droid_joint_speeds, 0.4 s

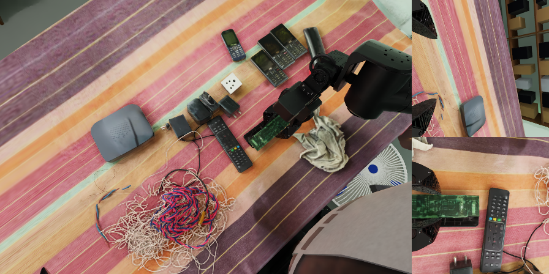R joints 8 -44 25 -128 31 39 74, 269 -170 29, 0 37 -93, 100 -1 0, 39. L joints 13 16 46 -131 -18 54 -81, 371 454 219, 74 -29 -60, -38 -93 -1, 92. Camera 233 114 771, 19 -16 -97, -66 -75 0

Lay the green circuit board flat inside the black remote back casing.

[-0.02, 0.00, -0.04, 0.04, -0.03, -0.01, 0.01, 0.69, 0.00, 0.00, 0.00, 0.00, 0.00, 0.00, 0.00, 0.00]
